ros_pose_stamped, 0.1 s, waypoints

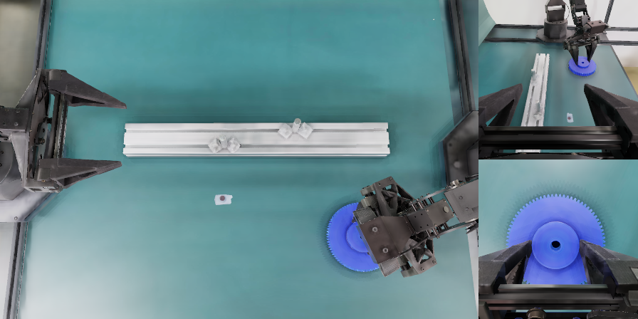R -125 -201 35, -17 41 -89, 92 40 0, 55. L -5 174 274, 0 -97 -23, -100 0 2, 73. Camera -157 -10 783, 22 4 -97, 0 -100 -4
right_pose: {position: {x: -0.1247, y: -0.2013, z: 0.0349}, orientation: {x: -0.535, y: -0.813, z: -0.127, w: 0.191}}
right_gripper: {position: 0.0551}
left_pose: {position: {x: -0.0050, y: 0.1738, z: 0.2736}, orientation: {x: 0.560, y: -0.549, z: 0.434, w: 0.444}}
left_gripper: {position: 0.0730}

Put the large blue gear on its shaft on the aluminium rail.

right_pose: {position: {x: -0.1134, y: -0.1875, z: 0.0971}, orientation: {x: -0.529, y: -0.810, z: -0.141, w: 0.210}}
right_gripper: {position: 0.0138}
left_pose: {position: {x: -0.0051, y: 0.1737, z: 0.2745}, orientation: {x: 0.559, y: -0.548, z: 0.435, w: 0.445}}
